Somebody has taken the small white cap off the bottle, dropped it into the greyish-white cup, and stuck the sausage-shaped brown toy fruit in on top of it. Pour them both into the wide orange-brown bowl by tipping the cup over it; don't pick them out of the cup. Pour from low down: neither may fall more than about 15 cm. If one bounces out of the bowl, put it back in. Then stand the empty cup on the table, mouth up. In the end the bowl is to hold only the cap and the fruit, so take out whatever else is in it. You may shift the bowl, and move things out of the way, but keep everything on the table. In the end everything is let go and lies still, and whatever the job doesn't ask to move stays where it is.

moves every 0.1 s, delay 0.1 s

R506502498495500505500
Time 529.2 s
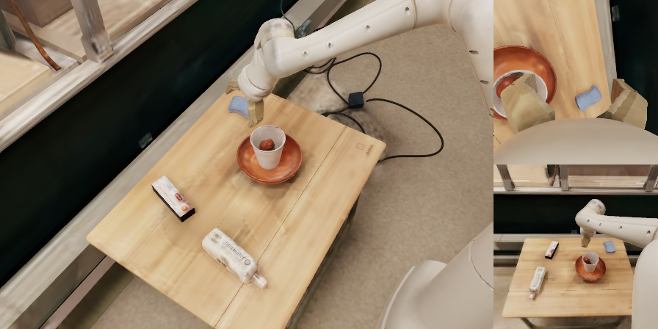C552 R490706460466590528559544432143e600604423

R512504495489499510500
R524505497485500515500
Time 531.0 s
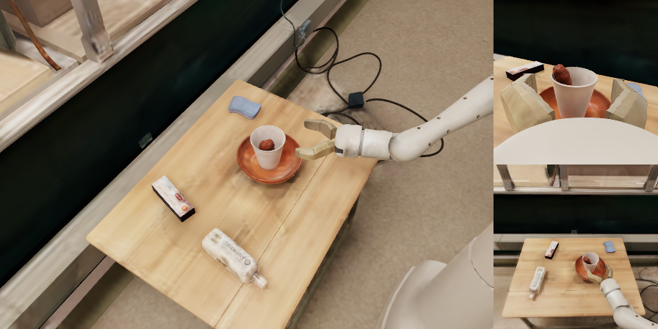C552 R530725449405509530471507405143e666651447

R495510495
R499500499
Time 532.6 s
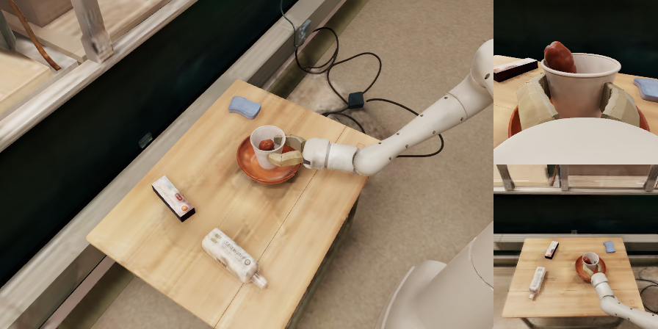C552 R512738452405510530471505405099e648667454

R500500501500500500490
R500501501500500500486
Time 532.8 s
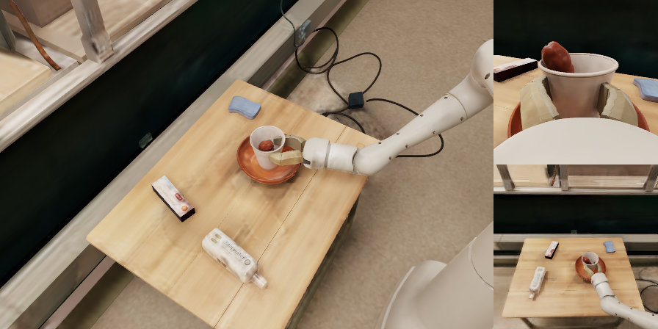C552 R512738452405509530471505405090e648667454

R500501501500500500490
R499500501500500500460
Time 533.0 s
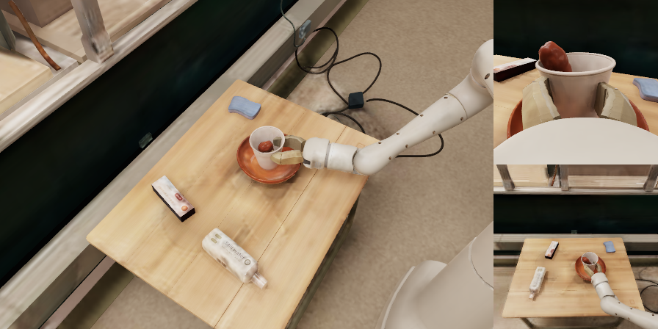C552 R512738452405509530471505405087e648667454

R499500501500500500460
R500500500500500500460
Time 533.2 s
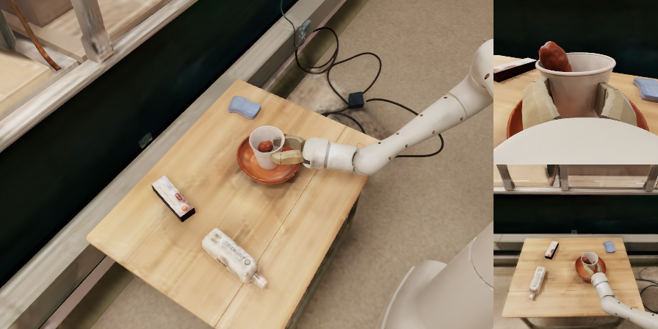C552 R512738453405509530471505405087e648667454

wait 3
R500484500
R500468500
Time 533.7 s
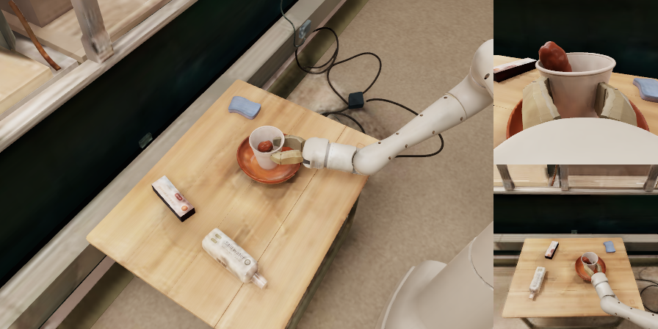C552 R512737452405510530470504405087e648664454

R507456509509502497490
R516457518517503494490
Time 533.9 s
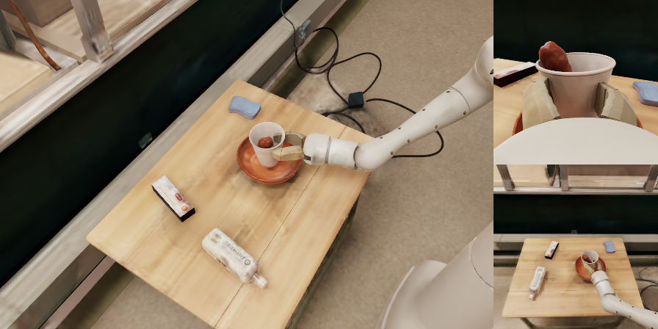C552 R513730453406511531470509405087e649657452

R523473525523504492490
R527490529527505491490
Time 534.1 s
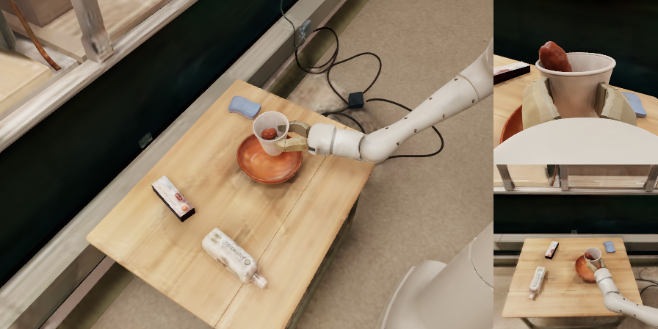C552 R518723459407510536468526409087e650648450

R528501528527505489490
R526501526526505489490
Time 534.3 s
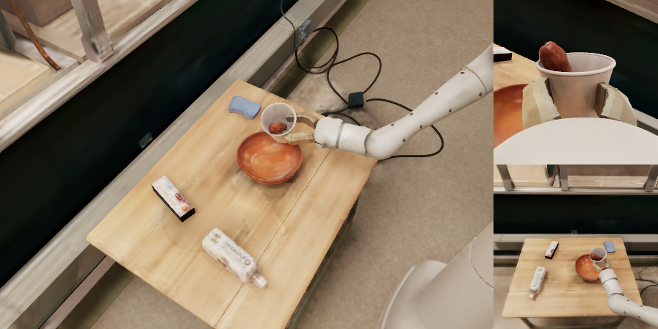C552 R524724465410510542467547418087e650644449

R526501526526505490490
R526502526525505490490
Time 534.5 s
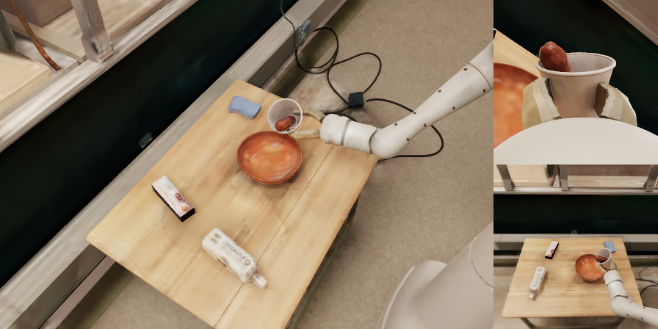C552 R529724471412508547468564430087e650641449

R522502521521504491490
R517501517517503493490
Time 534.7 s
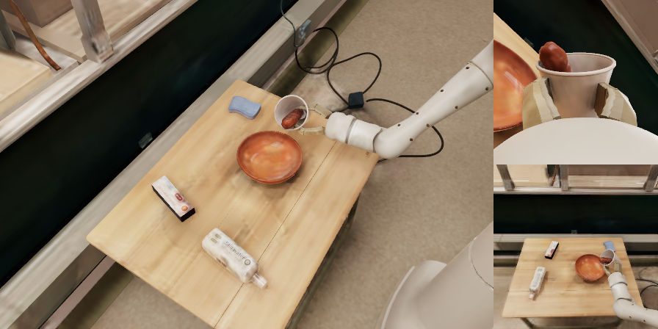C552 R535725476414506551471576442087e649640449

R508500509509502497490
R502500502
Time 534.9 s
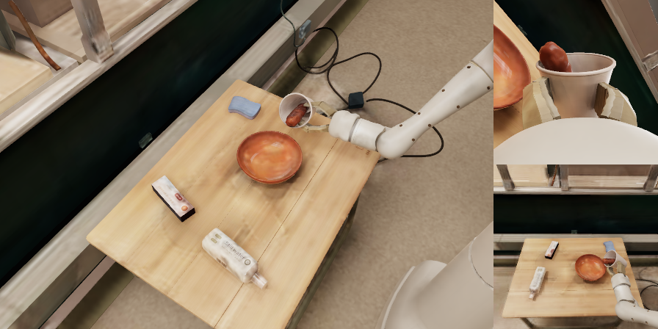C552 R537725479415505553473581449087e649640449

hold
hold
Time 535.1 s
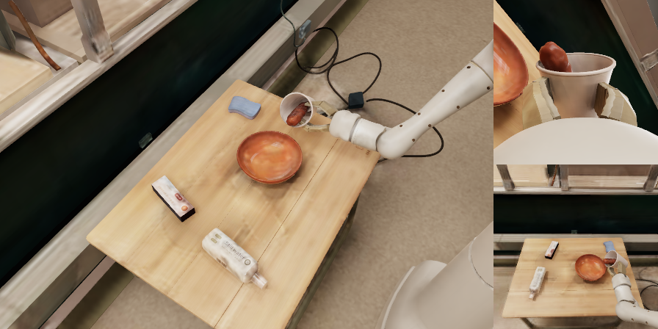C552 R537725478415505553472581449087e649640449

hold
R497501494506499496490
R496503489512499492490
R493504484516498490490
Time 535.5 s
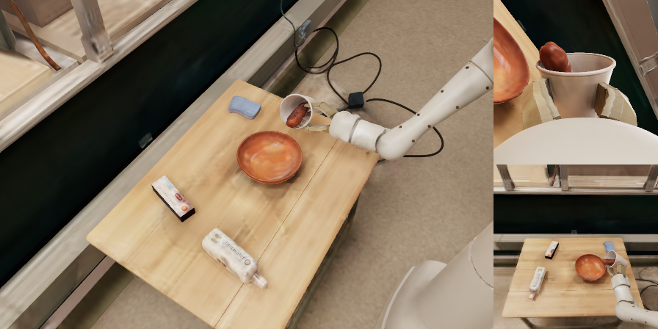C552 R537726477416505553478587456087e646640449

R492504482518498489490
R491504482518498488490
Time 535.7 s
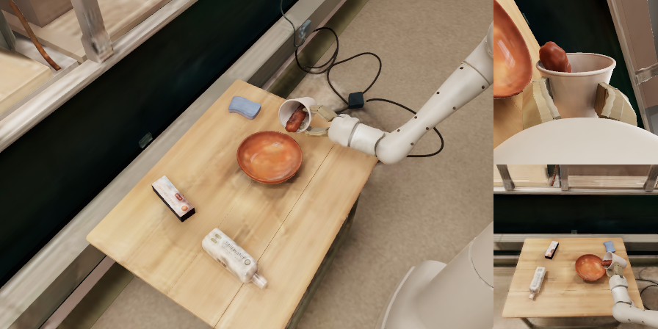C552 R535726473416505553486594469087e642639449

R491504482518498489490
R491502483517498490490
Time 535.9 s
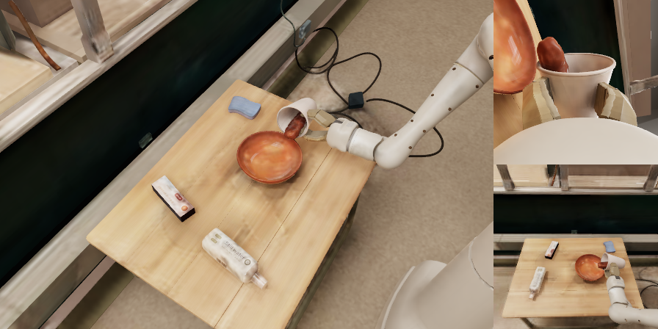C552 R534727470415505553494598482087e637639450

R491504483515498490490
R492503485514499491490
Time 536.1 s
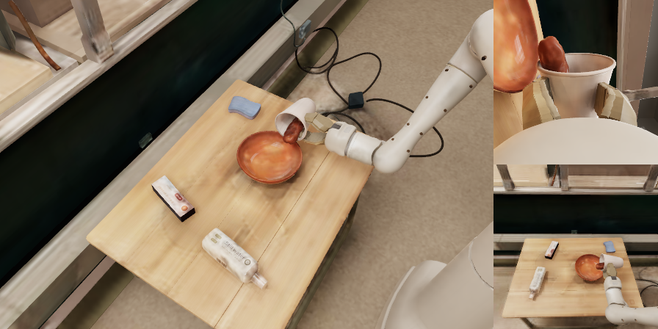C552 R533728467415505553502600493087e632639450

R492501487513499492490
R491500489512498492490
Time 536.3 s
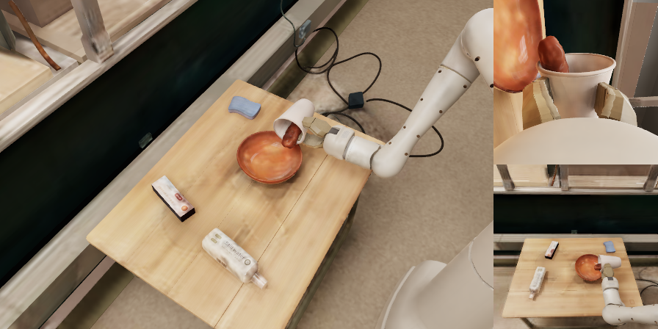C552 R531728465416505553508600503087e628639450

R491499491513498492490
R484497496514499492490
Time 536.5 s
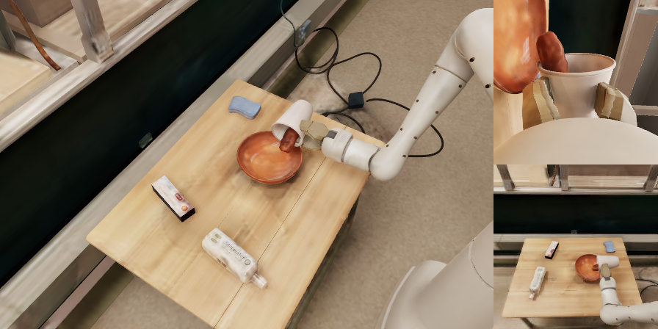C552 R530728463415505553514598513087e624639449

R476498499514499491490
R467495503514499491490
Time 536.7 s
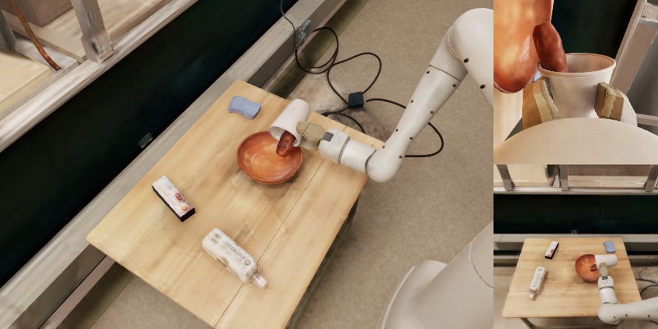C552 R526728463415506553521595523087e618638448

R462493506514499492490
R468488504513498492490
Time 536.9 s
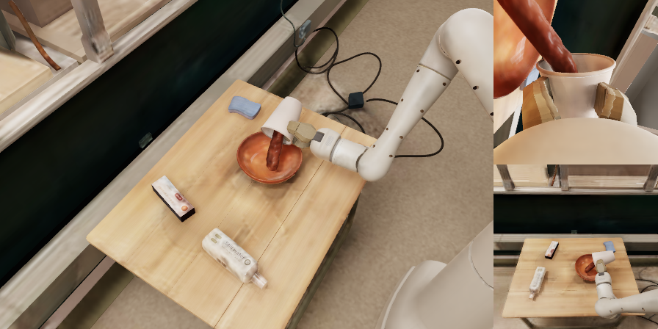C552 R519727465416506554527591533086e612636447

R476486503513498492490
R490481507511499494490
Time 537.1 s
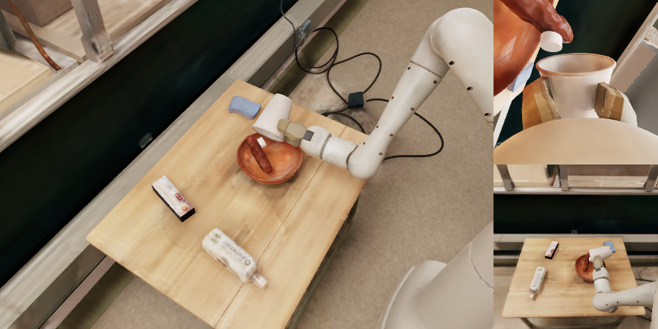C552 R514725465415506553532585541086e609633445

R500480509508499496490
R504486508505500498490
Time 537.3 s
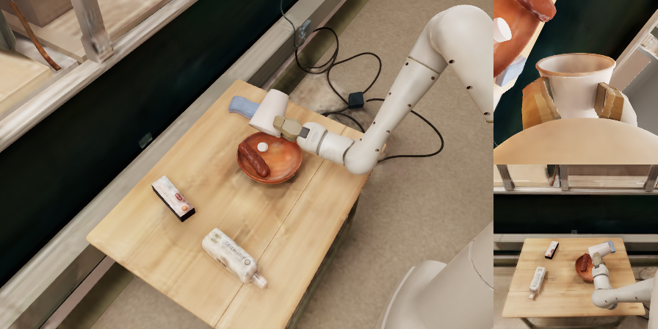C552 R513721467415506553535582546086e608630443

R502494504
hold
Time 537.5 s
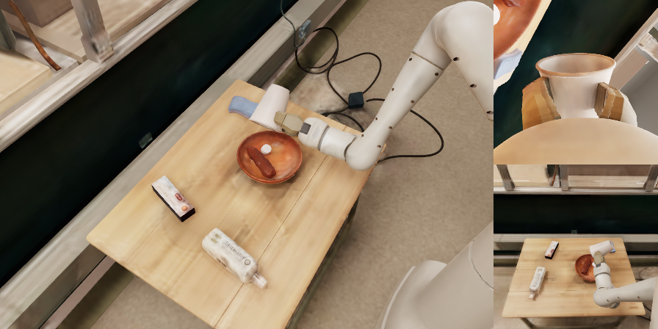C552 R514720467415506553535581547086e609629443

hold
hold
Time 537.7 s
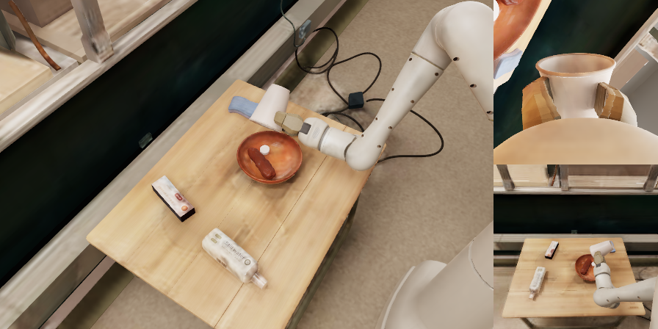C552 R514720467415506553535581547086e609629443

hold
hold
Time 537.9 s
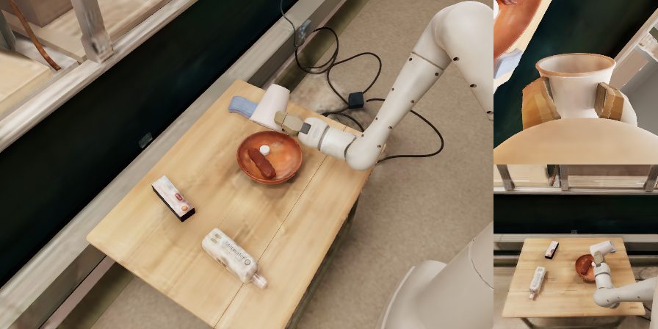C552 R514720467415506553535581548086e609629443

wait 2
R503501505493500504490
R505502509487500508490
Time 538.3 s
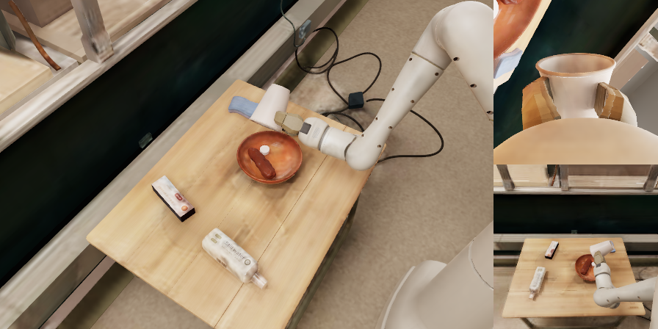C552 R514720468415506552533583544086e610629443

R509504515481502512490
R510507517477502515490
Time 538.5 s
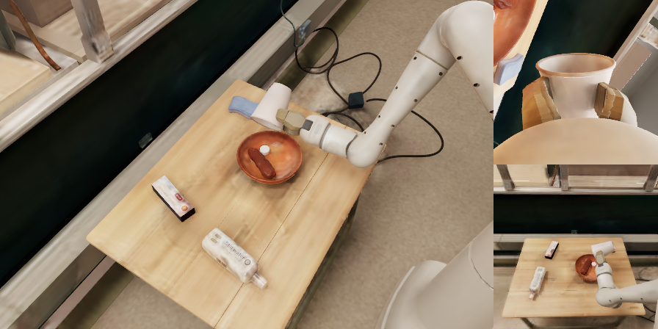C552 R515720470415505552526591532086e614630444

R512507520476502515490
R513508521475502515490
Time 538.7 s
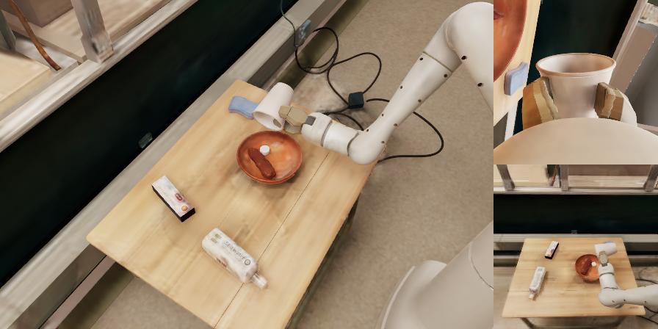C552 R517722474414505552515598515086e620633446

R513506520475502515490
R513507520476502515490
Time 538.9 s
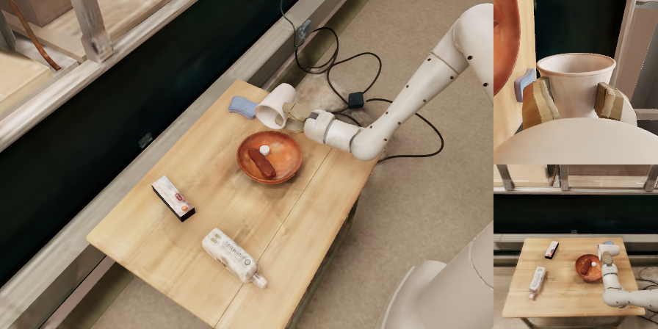C552 R519723477414505551504600496086e625635448

R512507520476503516490
R513508520475503516490
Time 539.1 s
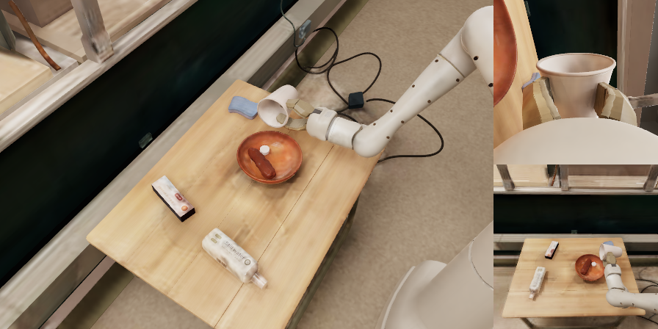C552 R521724481415504552492597478086e631638450

R512508519475502515490
R513507521476502515490
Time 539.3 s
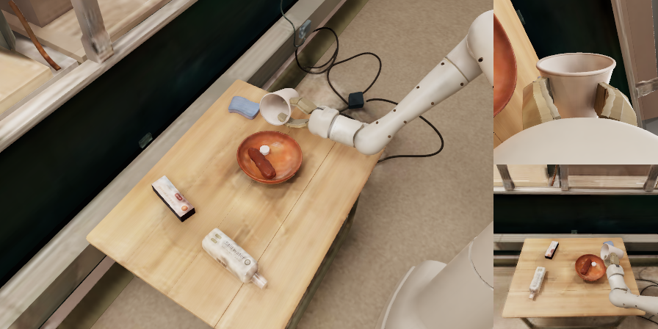C552 R523726484414504552481590461086e637642451

R513506520476502516490
R513507520475502515490
